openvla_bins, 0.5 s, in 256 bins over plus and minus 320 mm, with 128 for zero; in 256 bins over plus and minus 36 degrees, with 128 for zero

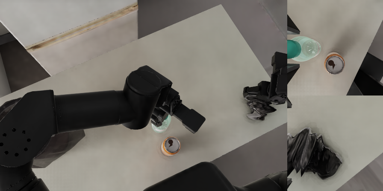R 443 14 1017, 0 27 96, 97 24 -6, 106. L 65 63 847, 11 35 93, -62 76 -21, 53. Camera 1050, 0 -27 -96

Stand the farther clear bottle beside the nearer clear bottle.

128 128 128 128 128 128 254 121 124 113 128 128 128 109
